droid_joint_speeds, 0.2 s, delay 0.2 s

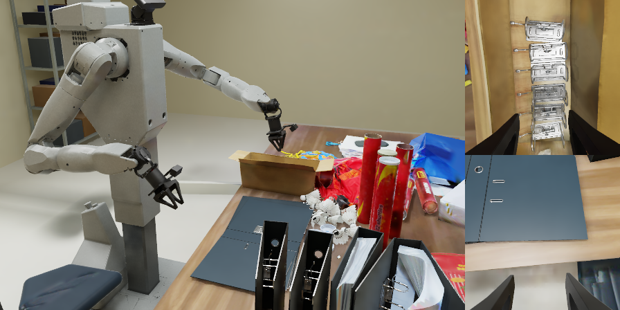R joints 31 -20 -13 127 -29 -52 -7, 409 -363 209, 71 -3 -70, -4 -100 -1, 43. L joints 39 59 -55 -95 113 54 -49, 600 345 209, 26 -1 -96, -5 -100 0, 43. Torso joints -191. Base. Camera 1058 -1580 889, -32 88 -34, 94 34 0

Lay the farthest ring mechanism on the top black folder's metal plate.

[0.00, 0.00, 0.00, 0.00, 0.00, 0.00, 0.00, 0.52, 0.00, 0.00, 0.00, 0.00, 0.00, 0.00, 0.00, 0.51, 0.000, 0.050, 0.004, 0.00]
